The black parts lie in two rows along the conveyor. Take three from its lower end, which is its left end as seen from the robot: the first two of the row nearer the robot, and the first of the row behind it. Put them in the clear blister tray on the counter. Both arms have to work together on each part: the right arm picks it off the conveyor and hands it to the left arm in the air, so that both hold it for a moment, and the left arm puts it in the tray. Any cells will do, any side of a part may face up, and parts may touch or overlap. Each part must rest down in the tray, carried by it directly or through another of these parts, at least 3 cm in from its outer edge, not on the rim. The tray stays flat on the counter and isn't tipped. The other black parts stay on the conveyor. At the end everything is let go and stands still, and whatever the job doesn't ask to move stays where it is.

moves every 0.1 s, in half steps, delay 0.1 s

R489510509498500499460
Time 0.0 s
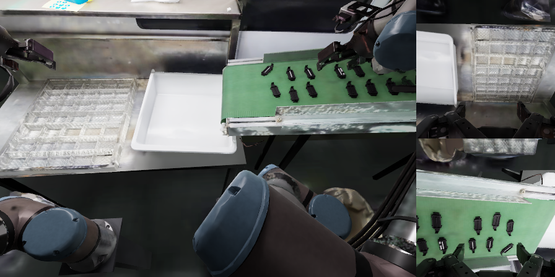C555 R593586378497588548400500494088 L388585368496587550400500492088

R478520516497500498460
R445548539490500490460
R413572558483498485490
R383594578475496477473
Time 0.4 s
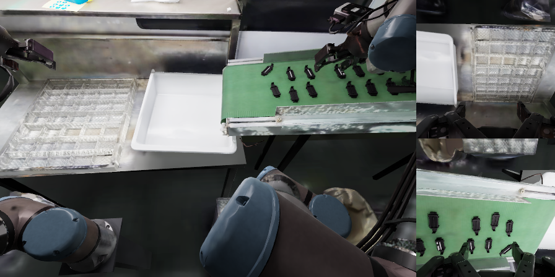C555 R590589380498589546400502494067 L388585368496587550400500492088

R364610591470496470489
R371616589472496470500
R383618583474496471500
R411598564482496477500
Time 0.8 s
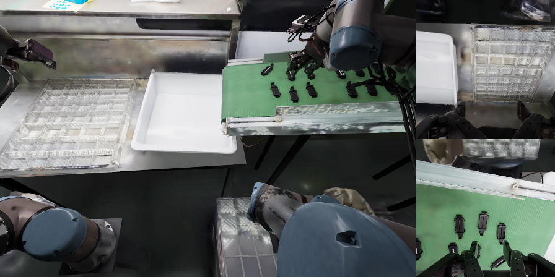C555 R576601390507593535401511491048 L388585368496587550400500492088

R437580546487496483500
R462554529493498490500
R478532516496498495500
R490520507
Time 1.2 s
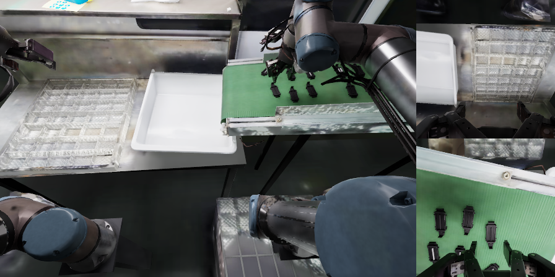C555 R568611396514595530402518489048 L388585368496587550400500492088

R495510504
R497506500
hold
hold
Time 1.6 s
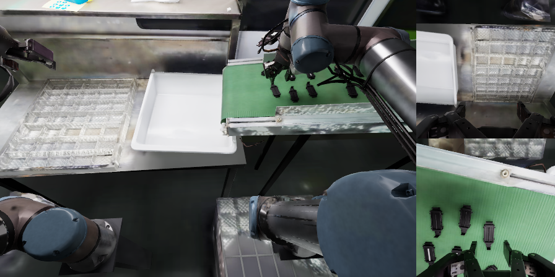C555 R567613397514595529402518488048 L388585368496587550400500492088

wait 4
R504518501
R510536500503502500500
R514558501
R517576500
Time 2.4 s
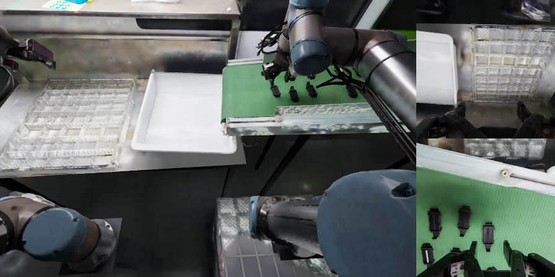C555 R567615397514595529402518489048 L388585368496587550400500492088

R517574500
R514568501
R512550501
R507536500
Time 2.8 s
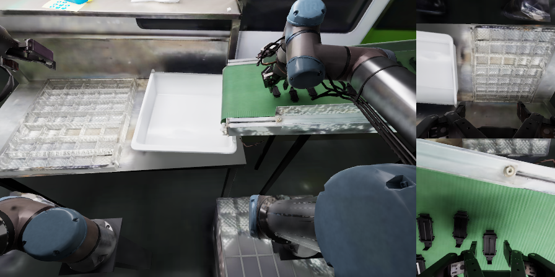C555 R569624397515594530402519489048 L388585368496587550400500492088

R504524501500500500460
R503514502499500502460
R502508501499500502460
R502504501
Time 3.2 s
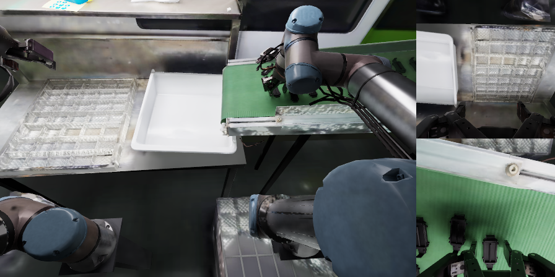C555 R569627397515594530402519489042 L388585368496587550400500492088

R497488500500500500464 L513506509496496499462
R493472500500500500479 L524512518491492499462
R464440501502494501479 L554526544475476497462
R435408504505486504479 L581540566460462493490
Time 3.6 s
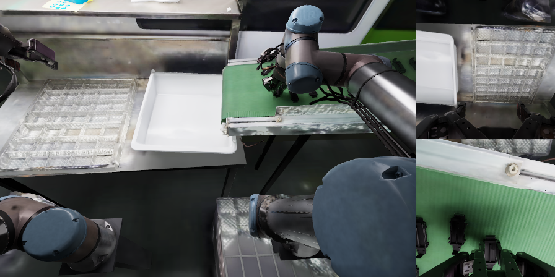C555 R569626397514594530402518489021 L389586369496587548400500491083

R387404512510470507490 L599548585444448489472
R347410517515456511490 L611554596433438483489
R316434522518440516490 L611554598428432477500
R295454524520428520490 L609554599425428470500
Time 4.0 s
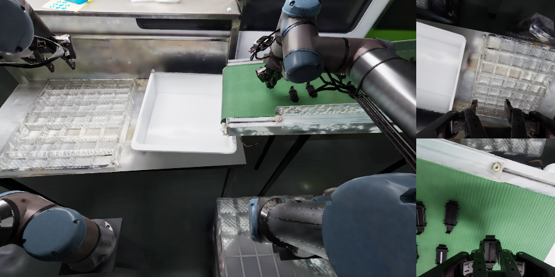C555 R558616398509594534403516480021 L399591378493596528404501472050

R284478525522416524490 L605552597425426463500
R278494526522410528490 L602550594427424457500
R275508524520404530490 L602550594431424452500
R273518520518402533490 L605548594434422447500
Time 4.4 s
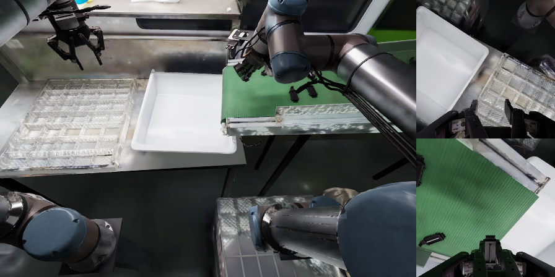C555 R533613402488590541414511451021 L413597389503600497417501445050

R273524515515404533490 L609548595439422441500
R274528511512404534490 L615548594444422437500
R278528509509412531490 L629552591451424432500
R280528506506418529490 L641554588455426430500
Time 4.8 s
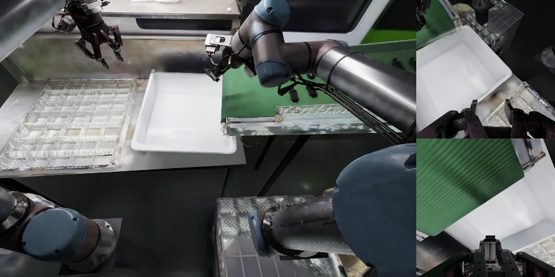C555 R506616404460584536439504421021 L426604400531592477439501421050

R303524502504434525490 L644552570466436438500
R322522499503448520490 L644552550473446446500
R362516499502464514490 L619542527483464463500
R395510498501478508490 L595532510489478477500
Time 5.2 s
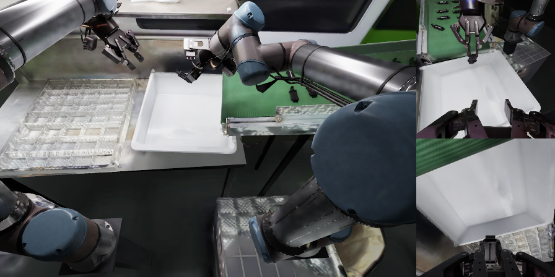C555 R482619404442578523464501407021 L443610409560577477464501407050

R434506499501488506490 L562522500494488488500
R461502499500494503490 L537514497498494493500
R478500499 L520506497
R490498500 L511502498
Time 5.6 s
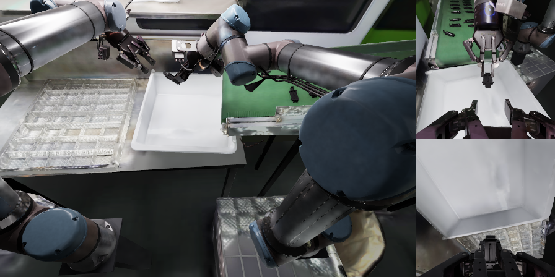C555 R473621404439577519470500404021 L451613410567571479470500405050

R494498501 L506498499
R496496502
R497498500
hold
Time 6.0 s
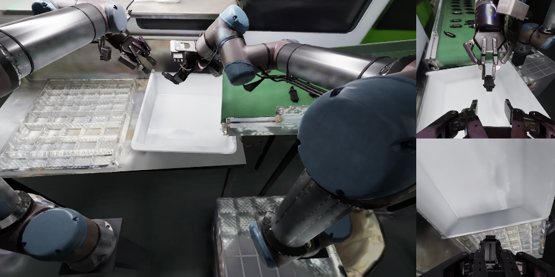C555 R471621404439577519471500404021 L452613410568571480471500404050

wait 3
L515506496
L533512492
L555520486
L573526481
L574526480
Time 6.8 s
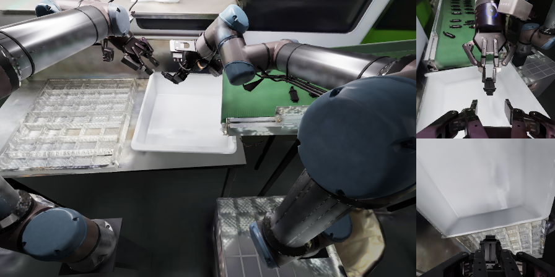C555 R471620404438577519471500404021 L456614409568571480471500404050

L569526481
L552520483500500500460
L538514488500500500460
L523510492500500500460
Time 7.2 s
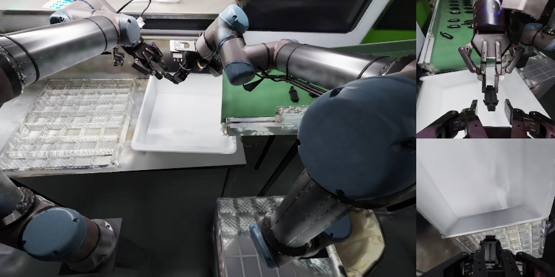C555 R471620404438577519471500404021 L464617407568571480471500404050

L514506495
L507504498500500500461
L503502500500500500476
L503500500500500500478
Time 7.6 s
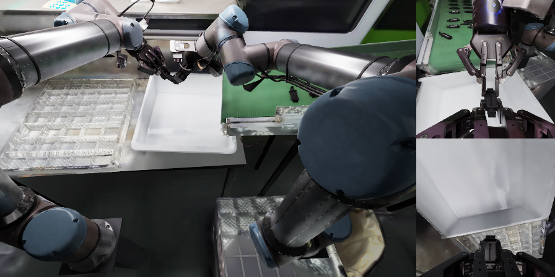C555 R471621404439577519471500404021 L466618406568571480471500404022

L503500500499500502478
R500498500500500500527 L503500500499500502478
R500498500500500500527
R500496500500500500527
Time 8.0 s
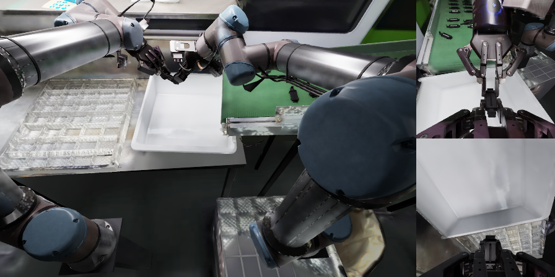C555 R471621404439577519471500404021 L466618406567571480471500404022

R500496500500500500527
R516490499500500500521 L482502504
R531486498500500500505 L464504508
R575474493501512496500 L416514520500496500490
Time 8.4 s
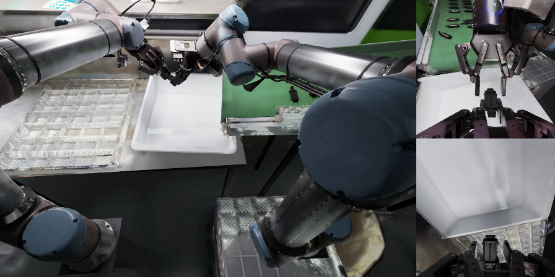C555 R472620404439577519471500404048 L466618406567571479471500404022

R617464486500522493500 L374526530500492500490
R658460477499542487500 L335540540500488500490
R690456470499556482500 L305552546500484500490
R710460463496572478500 L290566550502480501490
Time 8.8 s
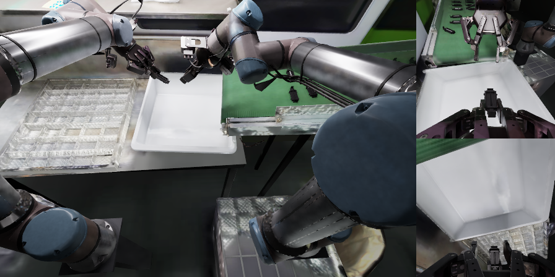C555 R484616403442578524463501407048 L453620409568571481474500404022

R721462458495582476500 L283574550500478503490
R728468456493590472500 L282584551500476503490
R731472455490596473500 L283592550500476503490
R732478454487600471500 L284600548500476503490
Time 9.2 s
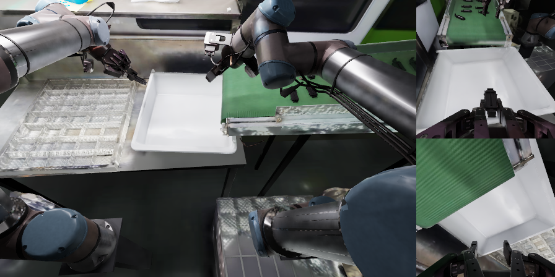C555 R509611398461584538436504423048 L428628416569572488482500402022

R735480453484602471500 L287608548500476503490
R736486454483602473500 L290616547500476503490
R735490456480600476500 L294622545500476503490
R734498460481592479500 L301634543500476503490
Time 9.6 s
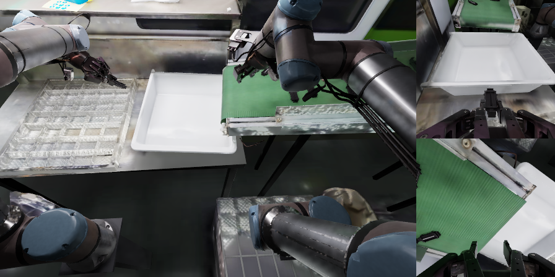C555 R537608393488589543411510456048 L403641422569572495492500400022

R732502464480586480500 L307642537499478502490
R710506473483570485500 L332642531499482502490
R689510479484558488500 L355638523500486500490
R647512486489542492500 L392616513500490500490
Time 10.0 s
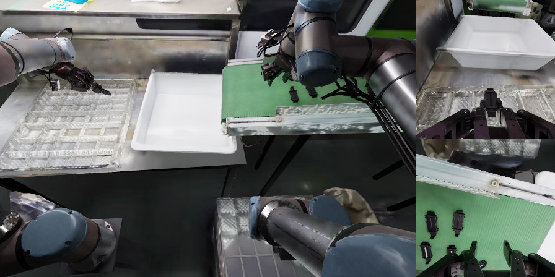C555 R565609389510593536402515489048 L380656426568573501501500400022

R612512492491530496500 L422594508500492500490
R572508496495518496500 L450564503
R544506497498510499500 L472540502
R523504499 L484522501
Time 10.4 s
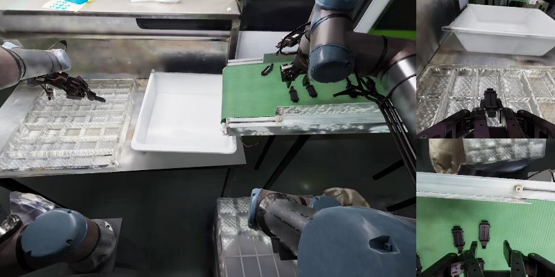C555 R579610388518594531402518502048 L370668428568573503505500400022

R513504499 L493512500
R506502499 L496506499
hold
hold
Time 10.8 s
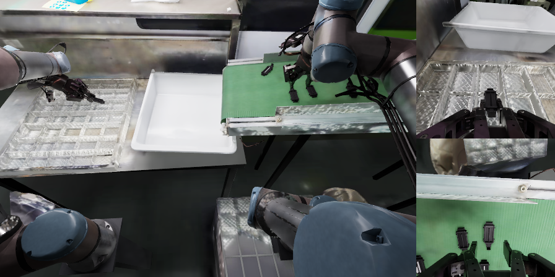C555 R582610388518594530402518504048 L368670428568573504506500400022

hold
hold
hold
hold
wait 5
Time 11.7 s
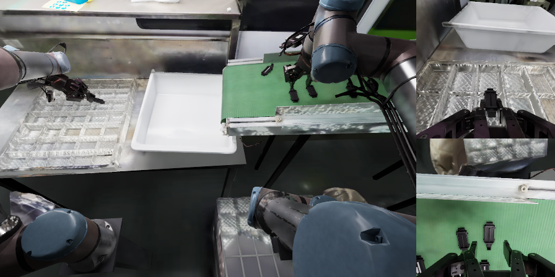C555 R582610388518594530402518504048 L368670428568573503506499400022

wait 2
R504520501 L500514500
R509540501 L503526500
R513564502 L503542500
R518580503 L503560500
R515578503 L503560500
R513570502 L503556500
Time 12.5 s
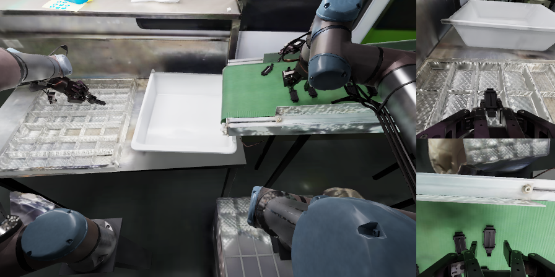C555 R583616388518594530402518504048 L368674428568573504506500400022

R510554503 L500546500
R509538501 L500534500
R506526502500498500460 L500524500500502500514
R504516501500498500460 L500514500500502500513
